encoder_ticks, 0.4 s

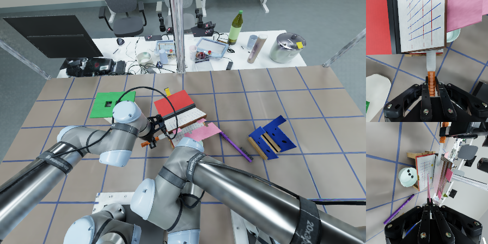R joints 146 -81 106 34 141 119, 297 -66 243, 81 -17 -56, 59 30 75, 3. L joints -103 -85 -121 -63 89 54, 376 148 173, 1 -2 -100, -91 -41 0, 21. Camera 181 -34 810, 42 3 -91, -2 -100 -5
3711,1127,3254,2438,3647,3398,3,877,1079,666,1335,3059,2658,21

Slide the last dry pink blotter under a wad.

3777,1114,3298,2361,3643,3447,0,877,1079,666,1335,3059,2658,0
